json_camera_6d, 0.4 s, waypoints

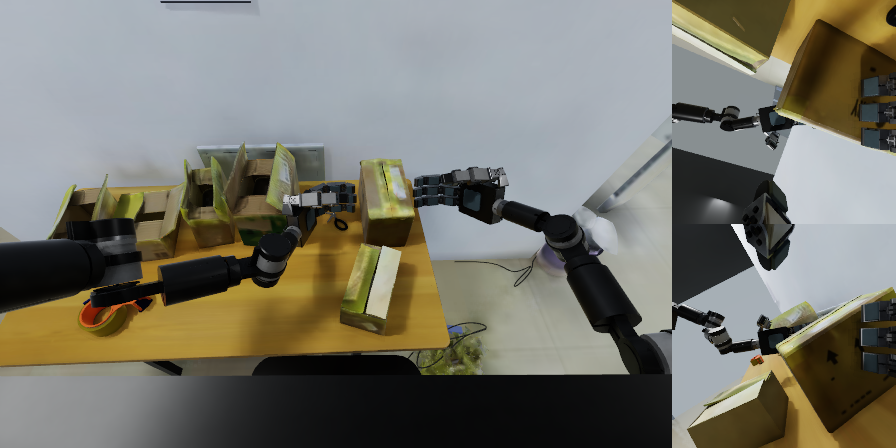R 271 -102 865, -94 9 -34, 30 -31 -90, 114, tips -110 -42 144, -161 -172 125, -135 -193 125, -108 -211 118. L 30 -62 861, 96 1 -30, 29 9 95, 114, tips -110 43 144, -159 171 125, -134 193 125, -107 211 117. Base. Head 0 54. Camera 855, 0 -58 -81
{"right": {"position": [0.271, -0.102, 0.865], "rotation": [0.185, 0.948, -0.260, 0.300, -0.306, -0.903], "gripper": 0.114, "thumb": [-0.110, -0.042, 0.144], "index": [-0.161, -0.172, 0.125], "middle": [-0.135, -0.193, 0.125], "ring": [-0.108, -0.211, 0.118]}, "left": {"position": [0.030, -0.062, 0.861], "rotation": [-0.033, 0.996, -0.080, 0.295, 0.086, 0.952], "gripper": 0.114, "thumb": [-0.110, 0.043, 0.144], "index": [-0.159, 0.171, 0.125], "middle": [-0.134, 0.193, 0.125], "ring": [-0.107, 0.211, 0.117]}, "base": [0.000, 0.000, 0.000], "head": [-0.001, 0.949]}

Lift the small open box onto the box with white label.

{"right": {"position": [0.268, -0.020, 0.871], "rotation": [0.093, 0.969, -0.227, 0.183, -0.241, -0.953], "gripper": 0.114, "thumb": [-0.110, -0.042, 0.144], "index": [-0.161, -0.172, 0.125], "middle": [-0.135, -0.193, 0.125], "ring": [-0.108, -0.211, 0.118]}, "left": {"position": [0.029, -0.062, 0.861], "rotation": [-0.034, 0.996, -0.080, 0.295, 0.086, 0.951], "gripper": 0.114, "thumb": [-0.109, 0.043, 0.144], "index": [-0.159, 0.171, 0.124], "middle": [-0.134, 0.193, 0.124], "ring": [-0.107, 0.211, 0.116]}, "base": [0.000, 0.000, 0.001], "head": [0.000, 0.946]}
